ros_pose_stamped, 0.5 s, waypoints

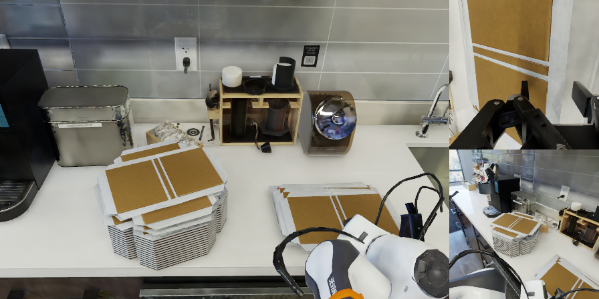R 472 -496 52, 71 7 -70, -70 -8 -71, 52. Camera -106 -212 777, 79 1 -62, 3 -100 2
pose: {position: {x: 0.4721, y: -0.4964, z: 0.0517}, orientation: {x: -0.686, y: 0.617, z: -0.258, w: 0.286}}
gripper: {position: 0.0520}

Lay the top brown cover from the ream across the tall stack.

pose: {position: {x: 0.4731, y: -0.4842, z: 0.0703}, orientation: {x: -0.684, y: 0.621, z: -0.255, w: 0.286}}
gripper: {position: 0.0000}
